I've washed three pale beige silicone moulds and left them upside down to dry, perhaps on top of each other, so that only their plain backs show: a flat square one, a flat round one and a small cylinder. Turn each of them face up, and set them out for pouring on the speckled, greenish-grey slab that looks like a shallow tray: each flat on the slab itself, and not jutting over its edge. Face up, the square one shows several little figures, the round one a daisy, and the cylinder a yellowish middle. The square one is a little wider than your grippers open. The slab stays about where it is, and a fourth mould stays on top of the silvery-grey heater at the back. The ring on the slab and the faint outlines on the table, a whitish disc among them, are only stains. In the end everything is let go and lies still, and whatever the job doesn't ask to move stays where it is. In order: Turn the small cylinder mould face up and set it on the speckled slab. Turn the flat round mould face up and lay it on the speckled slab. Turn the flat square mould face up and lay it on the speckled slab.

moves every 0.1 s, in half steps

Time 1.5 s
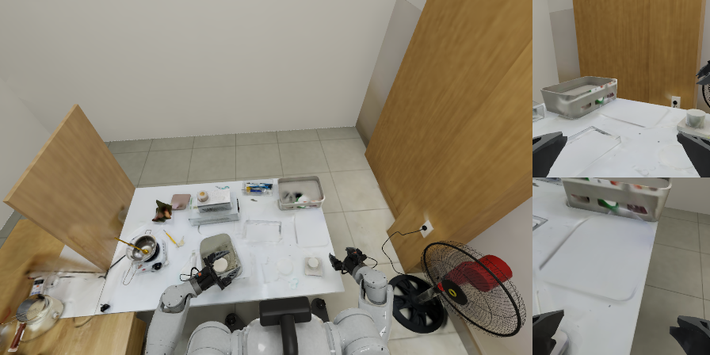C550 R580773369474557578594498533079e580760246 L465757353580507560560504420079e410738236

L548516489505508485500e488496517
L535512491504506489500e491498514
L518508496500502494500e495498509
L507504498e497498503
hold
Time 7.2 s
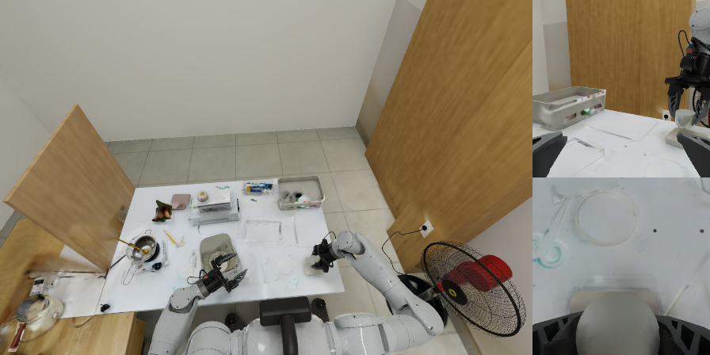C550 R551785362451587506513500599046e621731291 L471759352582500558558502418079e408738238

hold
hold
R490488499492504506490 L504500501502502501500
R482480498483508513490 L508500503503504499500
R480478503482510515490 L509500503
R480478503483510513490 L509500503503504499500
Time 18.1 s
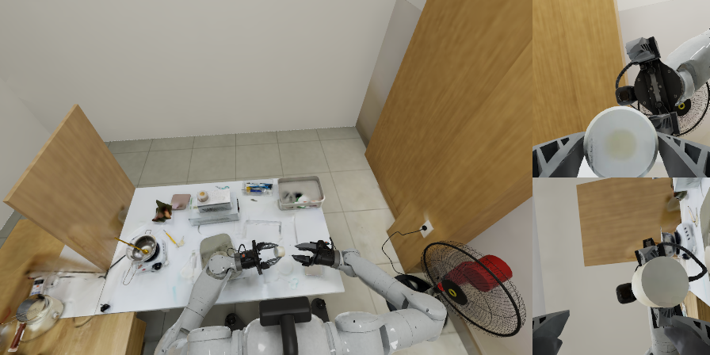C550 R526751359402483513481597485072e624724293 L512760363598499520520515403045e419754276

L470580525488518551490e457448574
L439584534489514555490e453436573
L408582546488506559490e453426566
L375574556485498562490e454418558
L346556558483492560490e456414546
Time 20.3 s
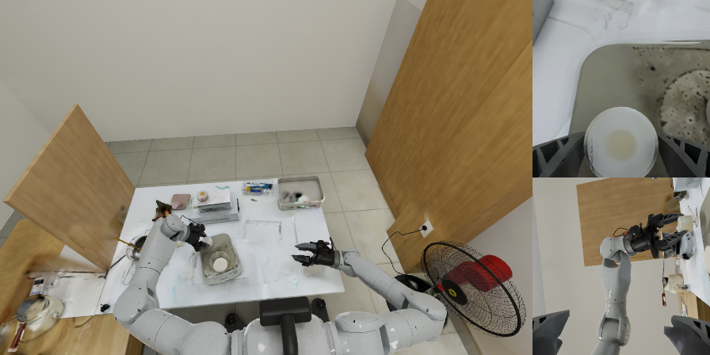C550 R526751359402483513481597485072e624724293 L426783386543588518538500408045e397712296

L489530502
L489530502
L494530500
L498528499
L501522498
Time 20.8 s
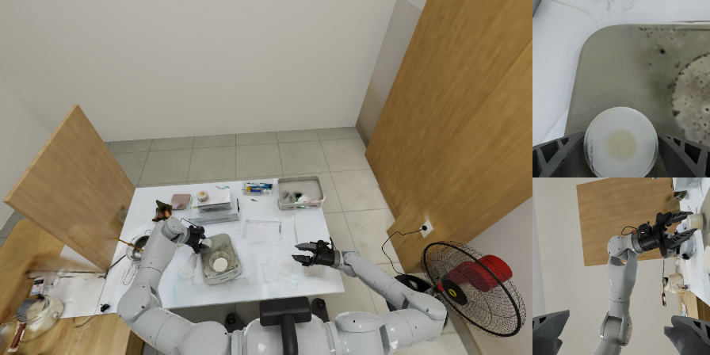C550 R526751359402483513481597485072e624724293 L424789386543588518539500408045e398715297

L501518498
L501512498500500500515
L500506500500500500515
L502502501500500500512
hold
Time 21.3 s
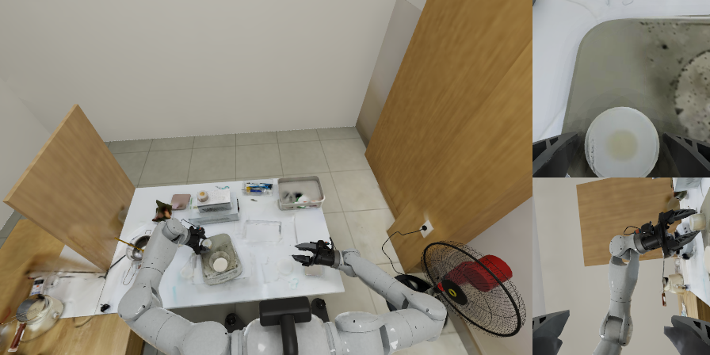C550 R526751359402483513481597485072e624724293 L424791386543588518539500408058e398715297

hold
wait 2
L495492496
L489480494
L485474495
L488476498
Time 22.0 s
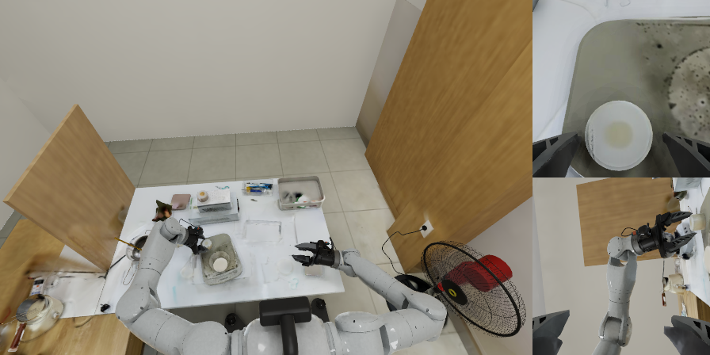C550 R526751359402483513481597485072e624724293 L422788385543588518538500408058e398714296

L488476498
L486472497
L484470497
L488476498
L489476496500500500510
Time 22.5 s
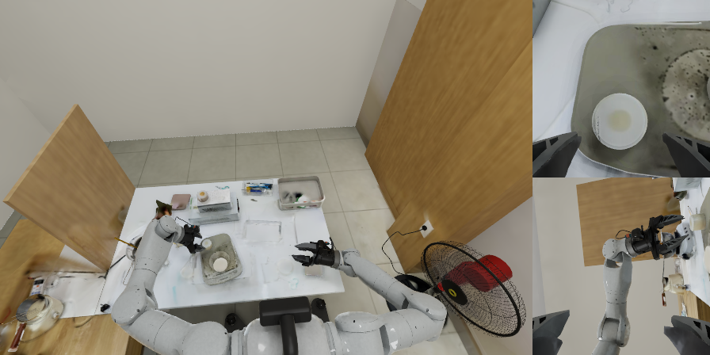C550 R526751359402483513481597485072e624724293 L420782384543588517538499408061e396712295

L489472494500500500510
L487470495502500501505
L487470495
L489474494
L489472496500500500510e494478494
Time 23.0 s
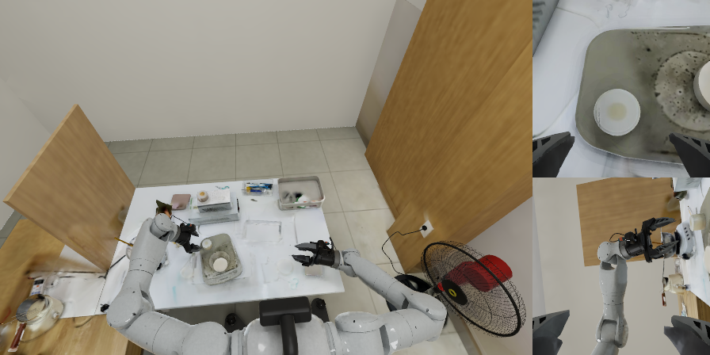C550 R526751359402483513481597485072e624724293 L417776383543588518538500408070e395709292

L489472494500500500510e494476494
L486472493502500501506
L488472492
L491474495
L494484498
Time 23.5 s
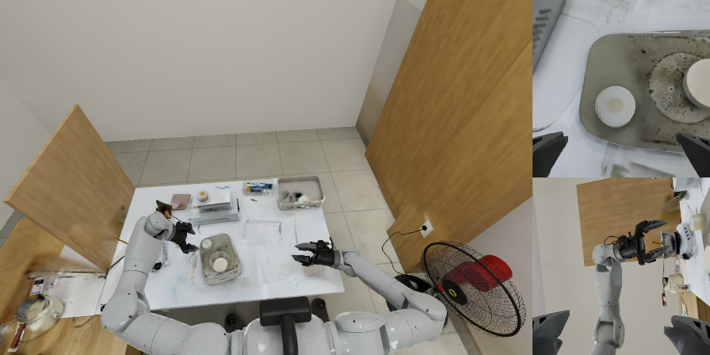C550 R526751359402483513481597485072e624724293 L415770381543588518538500408078e394706291

L497492501
hold
hold
R492504499501498498500e497504503
R468512493504492495500e488514515
R435520486511484493500e476528532
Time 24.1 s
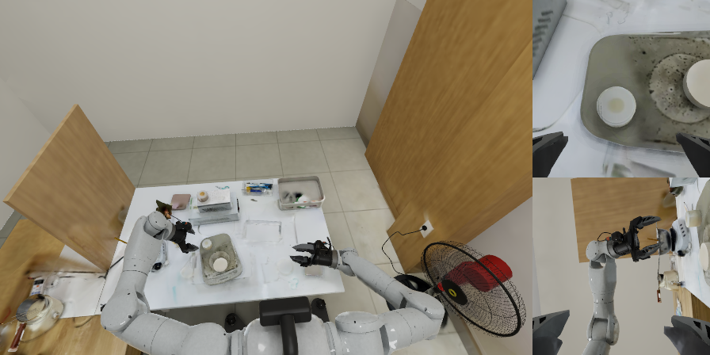C550 R523752358402485510483598486072e624724294 L415769381543588518538500408078e394705291

R404526479517476489500e461538550
R376530473525470483500e446540568
R356532464533462478500e432534586
R345534458542456472500e416522602
R346538457552454467500e402504610
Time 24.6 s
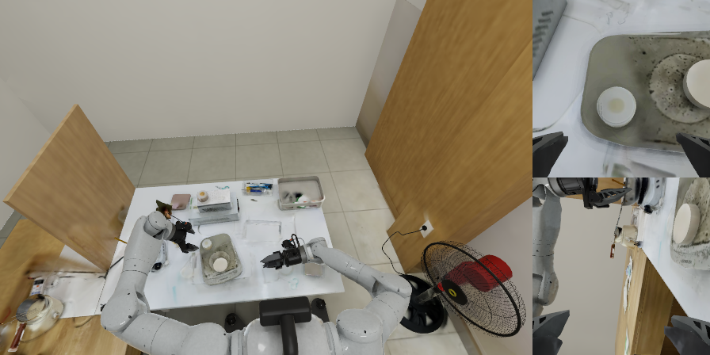C550 R488765348404510476507599514072e606732315 L415769381543588518538500408078e394705291

R353542461564452463500e390482614
R366544472573452460500e381460611
R384542491580456460500e376438601
R404538513584460460500e377420586
R422530534585464462500e381410567
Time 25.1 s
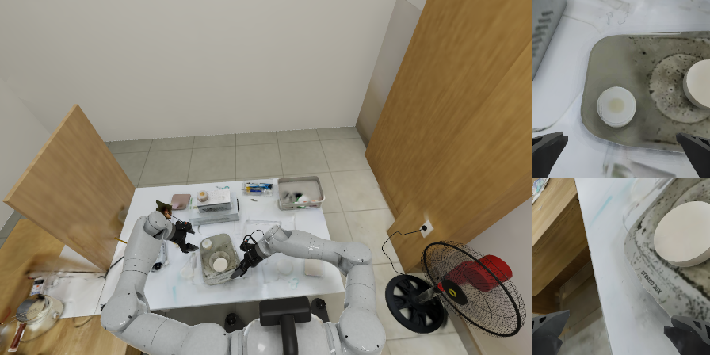C550 R460778346430565469521559578072e577721339 L415769381543588518538500408078e394705291

R438516550584468466500e390408548
R450504559578472472500e403414530
R461494558565478478500e420426517
R472488550550484484500e440442507
R483490530530490492500e465464503
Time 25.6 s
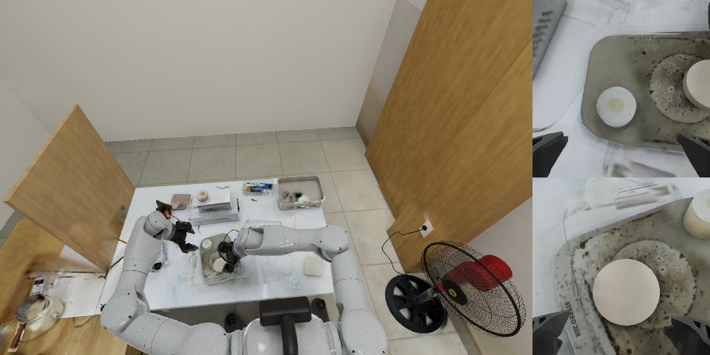C550 R450779359449586502510504599072e557704345 L415769381543588518538500408078e394705291

R492494512512496496500e485484501
R499500504
hold
hold
hold
R483526500502500501508
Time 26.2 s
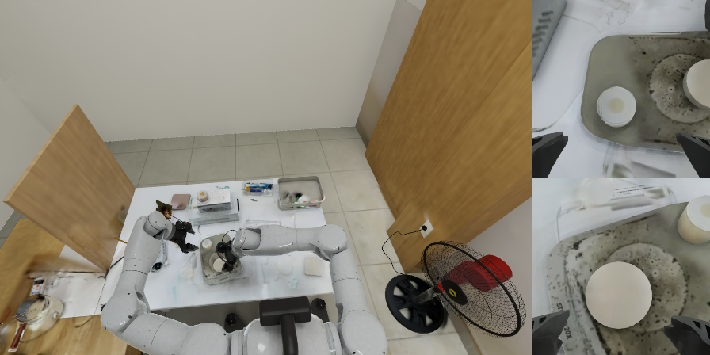C550 R448779360450587505509500600073e555702345 L415769381543588518538500408078e394705291

R468552500502500501508
R474552495
R478544497e464508494
R475544500e460508492
R487530502
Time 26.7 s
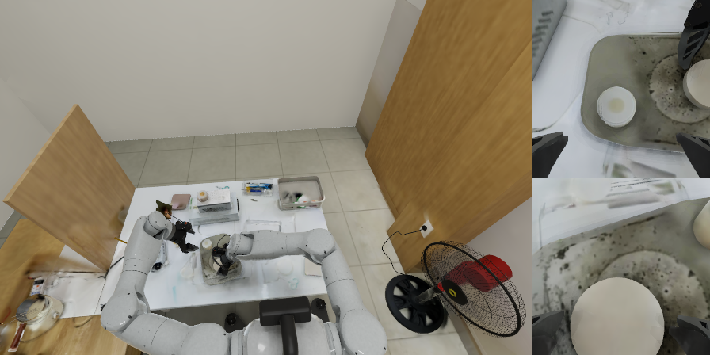C550 R442790360450587505509499600079e546706344 L415769381543588518538500408078e394705291

R490522499
R487524500
R491518497498500499460
R499508497498500499460
R500502500500500500460
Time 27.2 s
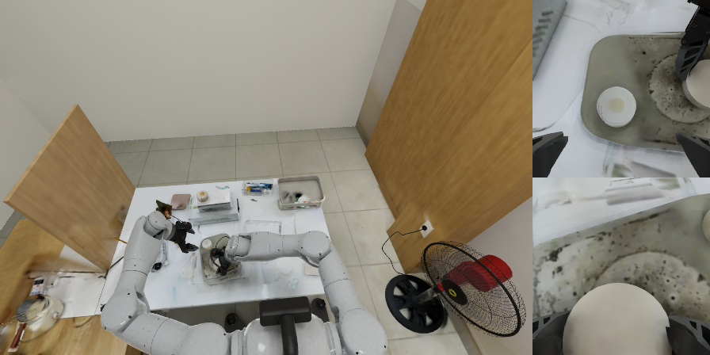C550 R440793360450587505509500600067e543708343 L415769381543588518538500408078e394705291

R501502498500500500460
R501500498500500500460
R500490500
R500482500
R499462502
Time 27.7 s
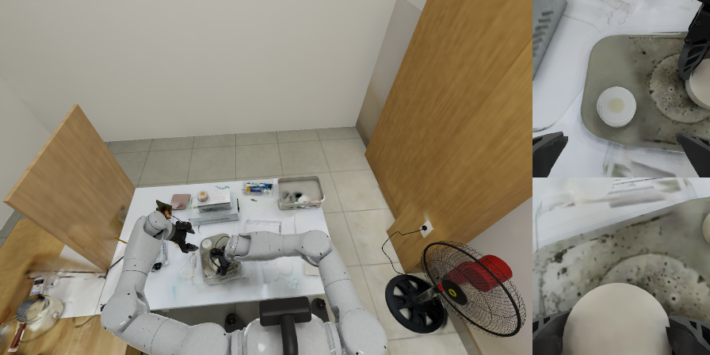C550 R440791360451587505509500600067e544707343 L415769381543588518538500408078e394705291

R499448502
R499464504
R499486504e499482502
Re497488501
hold
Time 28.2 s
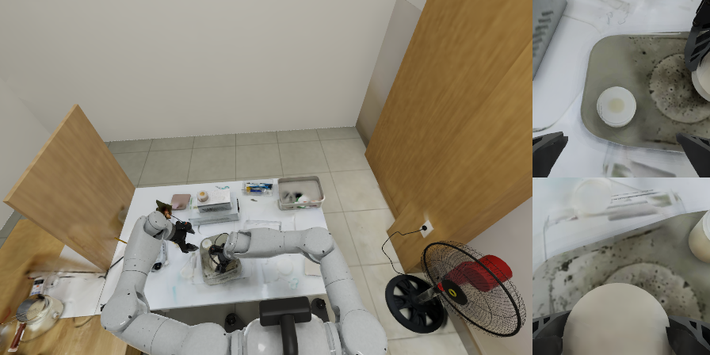C550 R440786360451587505510500600067e545703344 L415769381543588518538500408078e393705290

hold
hold
R507492498492504506490 L508498494502500494500
R515484499483508511490 L519498490506500489500
R520480503481510512490 L524500485507502487500
R521480501481508510490 L527500484507502487500
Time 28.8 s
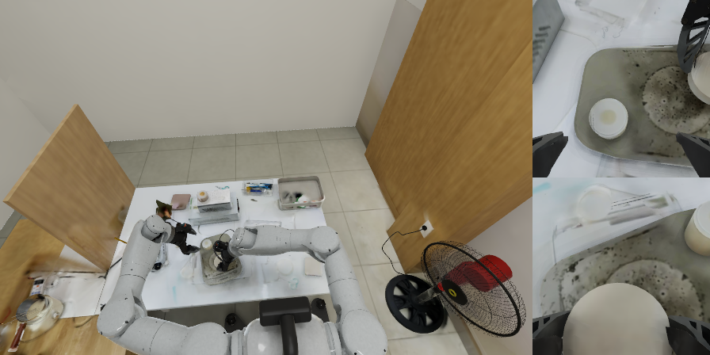C550 R443782360445584499514511598067e551703345 L418768379550584522538501408078e392705287

R520480498481508512490 L526500486507502487500
R519480500481510512490 L525500483507502487500
R519482500481510510490 L524500485507500486500
R519480500483508513490 L524500485507500486500
R519480500483508513490 L524502485507502487500
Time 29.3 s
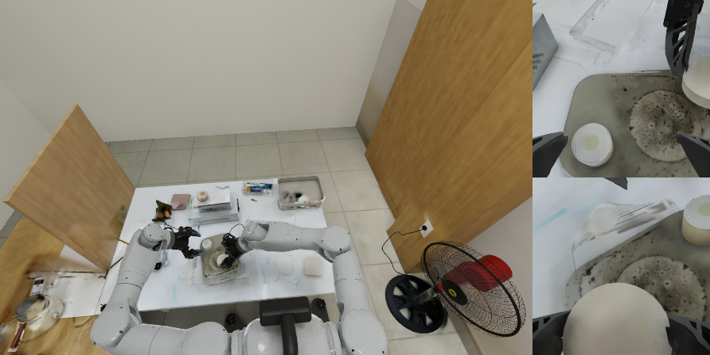C550 R447777360436576490519528594067e561705345 L424767376560576527538503408078e391705280

R521480501481510510490e536502500 L527500484507502487500
R519480500481510512490 L527500484507502487500
R521480501481508512490 L527500484507502487500
R521482501481510510490 L524500485505502487500
R519482500481510510490 L524500485505500485500
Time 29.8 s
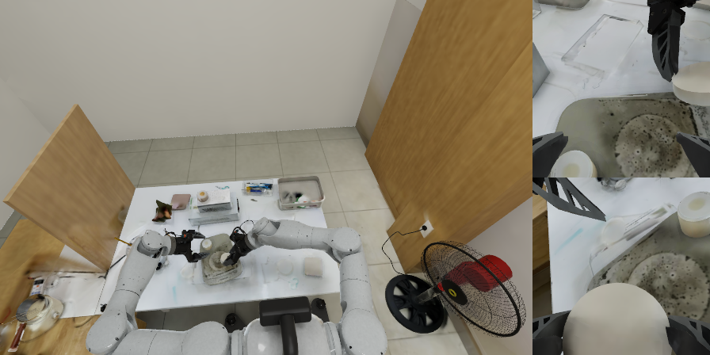C550 R452772359428567484523546586067e569707344 L430766373569566531538505407078e390705276

R521484501481508512490 L524502485507500486500
R523486502483508513490 L526504481507502487500
R523488502483510513490 L527502482505502487500
R522488499481510512490 L525502483505500487500
R523490500481510510490 L525502483507500487500
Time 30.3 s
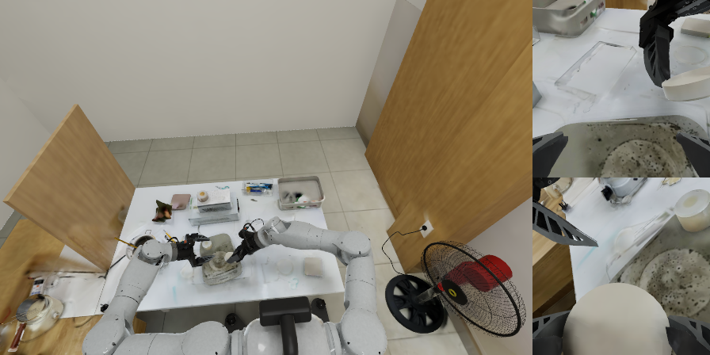C550 R457769359420556480523561576067e578710342 L436765370576555535538507408078e389704272

R523490500481508510490 L525502483507502487500
R523490500481508512490 L525502483505502487500
R523492502481510512490 L525500483505500485500
R523492502481510512490 L525500483507500486500
R523490500481508510490 L525502483507502487500
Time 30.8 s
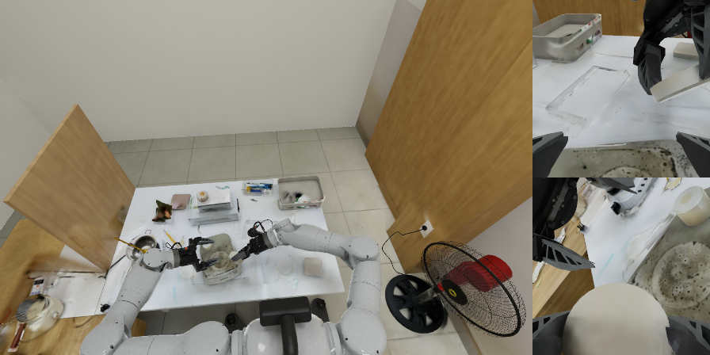C550 R462766359413544478522575562067e585714339 L442764367582543538538509408078e389704269

R523490500481508510490 L525502483505502487500
R523490500483510513490 L525502483505500487500
R523492500481510512490 L525502483505500487500
R523492500481508510490 L527500484505502485500
R523490502481508510490 L524500485507500486500
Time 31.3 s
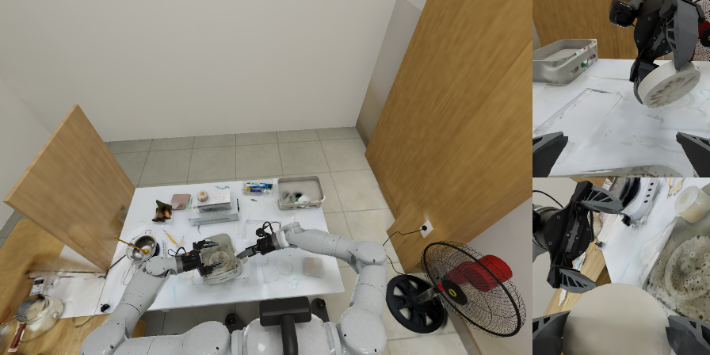C550 R468763359407531479517586548067e591717336 L448763363587530539538510408078e389704268

R525490500481510512490 L527502484507500487500
R525490500481510512490 L527500482505502487500
R523492500481510510490 L525498483505502485500
R523490500483508511490 L524500485505500485500
R523490500483508513490 L527502484505500487500
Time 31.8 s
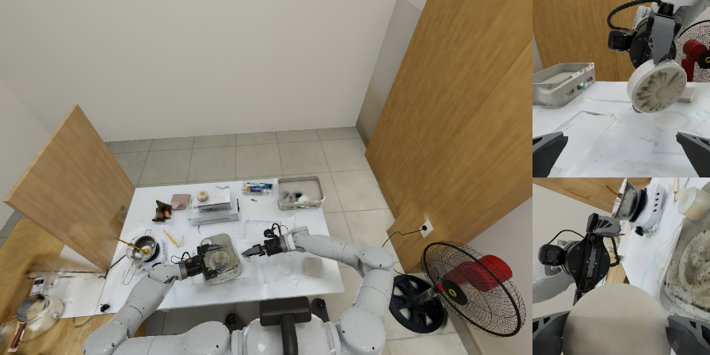C550 R473760359403517482511594532067e597720331 L454762360590517540539511409078e389705268

R525490502481510512490 L527500484505502485500
R523492500481510512490 L527500484505502485500
R523490500481508510490 L524502485507500487500
R523490500481508510490 L524500485507500486500
R523490500483510513490 L527500484505502485500
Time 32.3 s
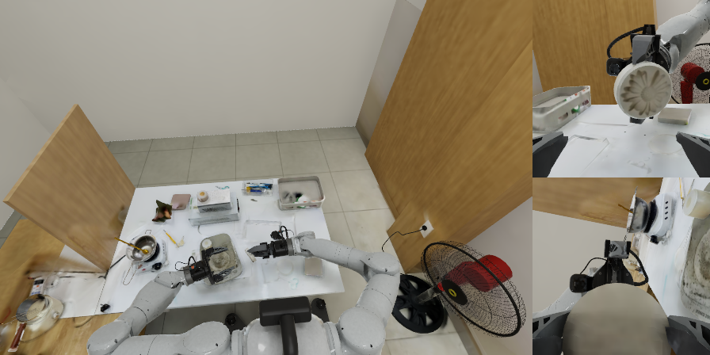C550 R479757359401504488503599515067e602722327 L460760356592503540539513409078e390708270

R523492500483508511490 L524500485505500487500
R515496499489504507490 L515502493503500492500
R512492502489506507490 L516500491501500492500
R513488500487506508490 L516496491504500489500
R513492500489506507490 L517498489503500491500
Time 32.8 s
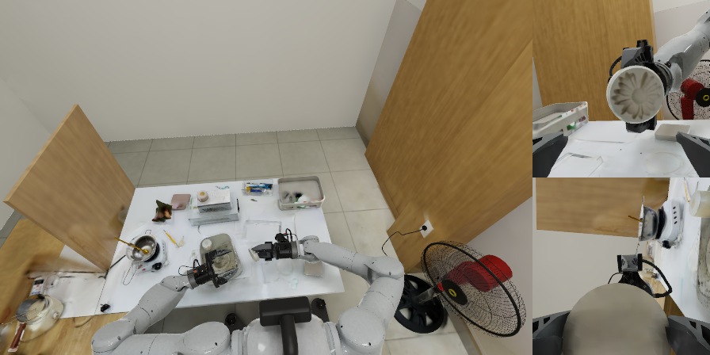C550 R482756359400497493496600504067e605723324 L464759354591493540541513410078e390710271

R511488500487506508490 L516494491503500491500
R511484500483508511490 L517486489507502487500
R511482500483508513490 L519482490505502485500
R508482501483508511490 L516482491505500485500
R508480501481510510490 L514480490507500486500
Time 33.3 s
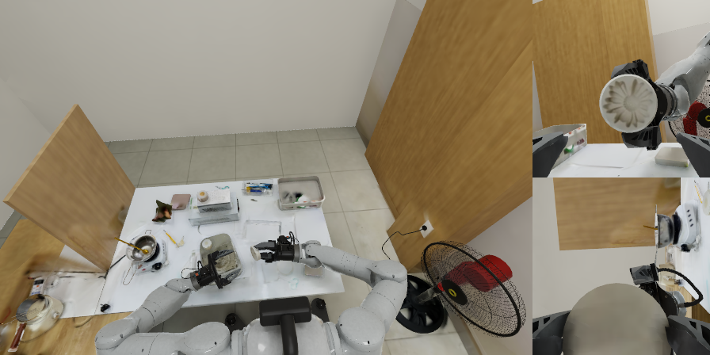C550 R484752359401487501487599491067e607724321 L467755353590482539542514410078e391712272

R511480500481510512490 L517482489507502486500
R507490498489504507490 L511490493503502492500
R504498499 L503498499
hold
hold
